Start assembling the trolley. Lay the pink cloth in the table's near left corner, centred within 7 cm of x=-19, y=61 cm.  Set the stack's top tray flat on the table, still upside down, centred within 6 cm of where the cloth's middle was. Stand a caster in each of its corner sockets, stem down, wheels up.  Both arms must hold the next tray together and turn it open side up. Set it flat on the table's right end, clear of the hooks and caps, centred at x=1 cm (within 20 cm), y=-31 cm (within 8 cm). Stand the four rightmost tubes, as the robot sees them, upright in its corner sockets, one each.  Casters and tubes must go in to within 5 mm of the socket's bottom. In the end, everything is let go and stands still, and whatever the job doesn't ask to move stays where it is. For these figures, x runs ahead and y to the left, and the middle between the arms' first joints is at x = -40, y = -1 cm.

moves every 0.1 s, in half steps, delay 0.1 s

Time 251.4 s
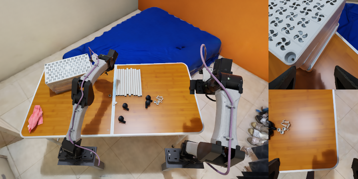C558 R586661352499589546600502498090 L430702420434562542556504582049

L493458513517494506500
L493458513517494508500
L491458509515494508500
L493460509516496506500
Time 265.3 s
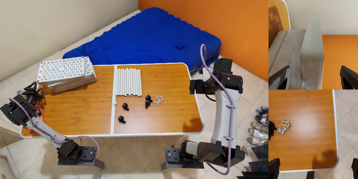C558 R586661352499589546600502498090 L337707386498504600501400504064

L501508534496498496500
L500514524497496494500
L504518521495498491500
L504520521495498491500
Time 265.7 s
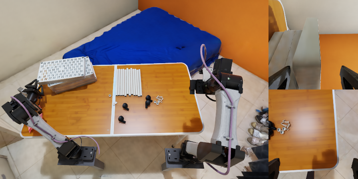C558 R586661352499589546600502498090 L337706390498503600503400503064

L504516524495498491500
L506514525497498494500
L506514525497498494500
L504516519495498491500
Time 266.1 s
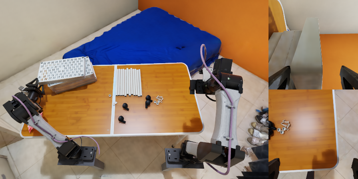C558 R586661352499589546600502498090 L337706393499503600503400503064

L503516514495498491500
L501514508495498491500
L501514506495498491500
L503516506495498491500
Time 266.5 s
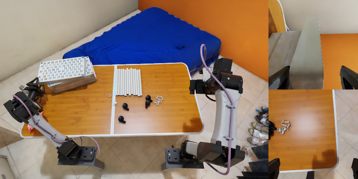C558 R586661352499589546600502498090 L337706394499503600503400503064

L503516506495498491500
L503514506497498494500
L502510504
L500506502
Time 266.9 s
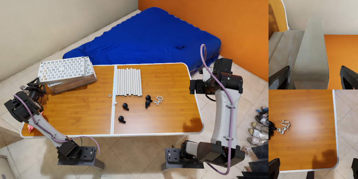C558 R586661352499589546600502498090 L338707394498504600501400504064

hold
hold
hold
hold
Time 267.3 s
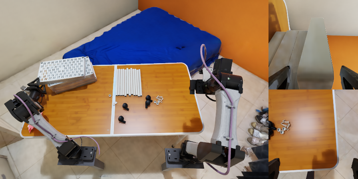C558 R586661352499589546600502498090 L338708395498505600499400505064

L500498500500502500460
L500498500500502500460
L500498500500502500460
L500498498500500500465
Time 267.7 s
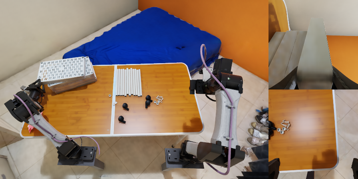C558 R586661352499589546600502498090 L337708395498505600499400505035

L500498498500500500465
L500498498500500500465
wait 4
L500488498502500500490
L500476498504500500490
L502460498
L502446498506500499490
L502422498508500501490
L502400498512500505490
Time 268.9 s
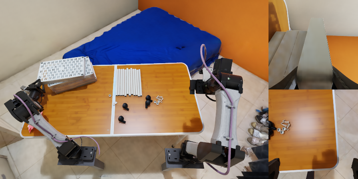C558 R586661352499589546600502498090 L337708395498506600498400505035

L510374483510500505490
L518356466508500505490
L530376443504500504490
L536404425503498508490
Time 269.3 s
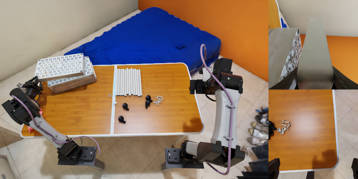C558 R586661352499589546600502498090 L339695393497506600498400506035

L539442416499498508490
L530468441
L532474443497502506490
L537472435497502508490
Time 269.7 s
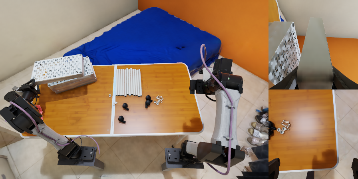C558 R586661352499589546600502498090 L343690381494509599497400509035

L545472418495502508490
L536464439499504510490
L536472443499506510490
L541486438497506508490
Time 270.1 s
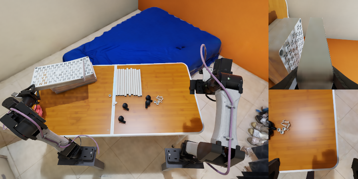C558 R586661352499589546600502498090 L347690371492514599497401514035

L548498421494506503490
L538490440498506504490
L538490444499506506490
L542498440498506504490
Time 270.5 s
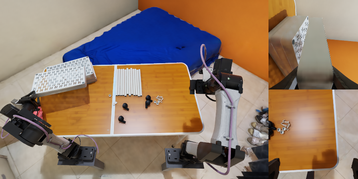C558 R586661352499589546600502498090 L351692361490519598497402518035

L550506425496506502490
L548508421498504504490
L550510423499504506490
L551516431502506504490
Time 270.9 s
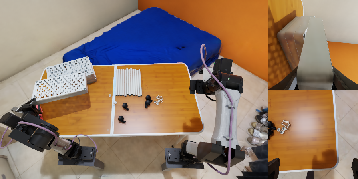C558 R586661352499589546600502498090 L355695348485523596496403523035

L551526439503506508490
L546532442507506513490
L542528458509508513490
L537524476509508509490
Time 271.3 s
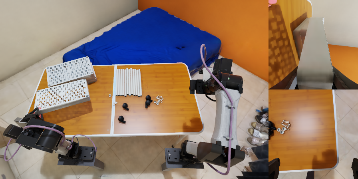C558 R586661352499589546600502498090 L359703336480526594495404526035

L529518493509512507490
L526522497510512503490
L520508498510510503490
L520502500510510503490
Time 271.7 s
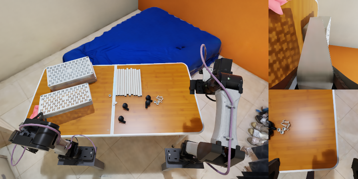C558 R586661352499589546600502498090 L362709333480527594494404527035

L518496502512510505490
L520502500510510501490
L522504500510510499490
L522498502510510501490
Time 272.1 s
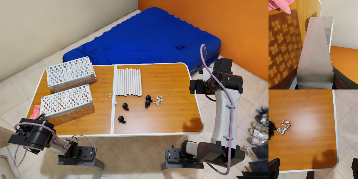C558 R586661352499589546600502498090 L362713332479528594492404527035

L522498502512510501490
L522498502512510499490
L520496502512510499490
L518488504512510501490
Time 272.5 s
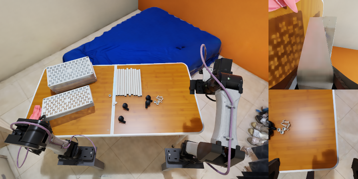C558 R586661352499589546600502498090 L363716332479529594491404527035

L520482504512510503490
L520480504512510501490
L520482504510510501490
L520480504510510501490
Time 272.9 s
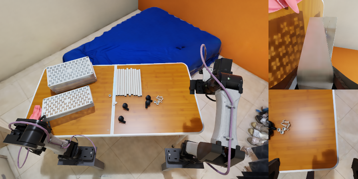C558 R586661352499589546600502498090 L363717331479528594491404527035

L519480506510510501490
L520482504510510501490
L516484504508508501490
L508488503506506501490
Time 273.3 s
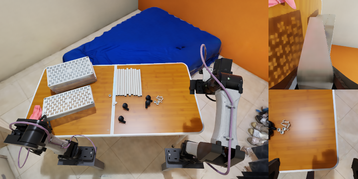C558 R586661352499589546600502498090 L364716332482526595492403525035

L504492502
hold
hold
hold
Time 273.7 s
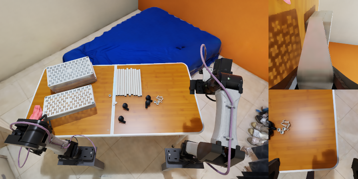C558 R586661352499589546600502498090 L366715332484524596493403523035

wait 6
L496508500500500504490
L494516497501502506490
L496528498
L500536496
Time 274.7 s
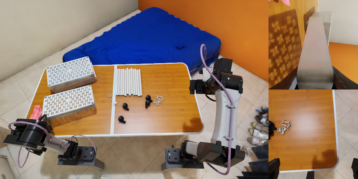C558 R586661352499589546600502498090 L365716332483523596493403523035

L502528498500504504490
L504520498
L506516499
L506518499
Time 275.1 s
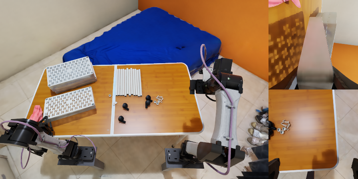C558 R586661352499589546600502498090 L364720332483524596493403523035

L506520499
L506520501
L508520501502502498490
L510520501
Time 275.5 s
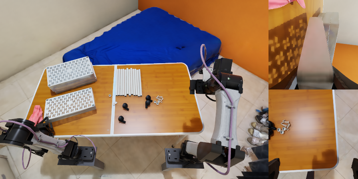C558 R586661352499589546600502498090 L364722331483524596494403523035

L510518501500502496490
L510512501
L508508499
L508508499
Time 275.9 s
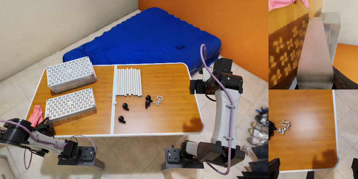C558 R586661352499589546600502498090 L365724331484524596493403523035

L508508501
L508508501
L508508501
L508508499
L508508499
L506506501
L504506500
hold
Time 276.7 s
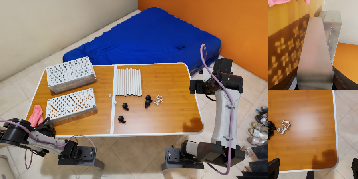C558 R586661352499589546600502498090 L365724331485524596492403523035

hold
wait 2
L496502502484500496536
L496504504469500491536
L493508505455498485531
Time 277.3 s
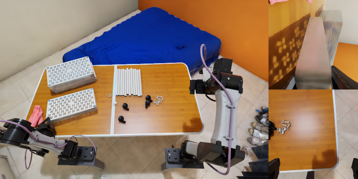C558 R586661352499589546600502498090 L366724332486526596492403525054

L493520505448496481500
L498540498440492474500
L503548494439492472500
L501546492436492473500
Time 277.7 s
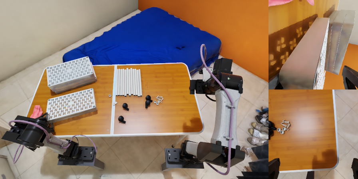C558 R586661352499589546600502498090 L364724334489545589487411544070

L499542492438492478500
L498530480453492485500
L497520468469492491500
L498512462481492494500
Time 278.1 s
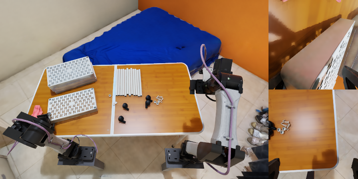C558 R586661352499589546600502498090 L366729335495565576479425563070

L494500465486494501500
L488494477489496505500
L488494479491498507500
L488496477491498505500
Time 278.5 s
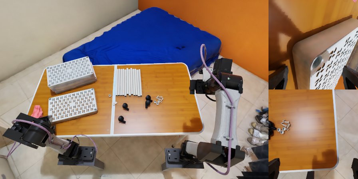C558 R586661352499589546600502498090 L367730331496568573475429565070

L488496477491496505500
L490494477493498505500
L490494477493498505500
L492494477493498505500
